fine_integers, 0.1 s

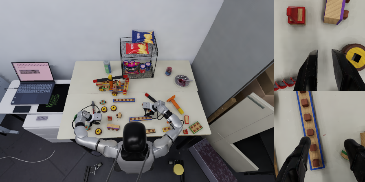R 322 -89 81, 4 53 -85, 99 -10 -2, 45. L 244 279 60, 0 -50 -87, -100 -1 0, 19. Camera -157 8 1169, 53 -2 -85, -1 -100 2
32245,-8912,8149,-20126,-18015,-5537,4499,24419,27918,5953,19318,-19198,5176,1913

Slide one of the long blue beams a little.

31105,-7962,7690,-19291,-18908,-5331,4588,24414,27935,5937,19328,-19180,5153,1956
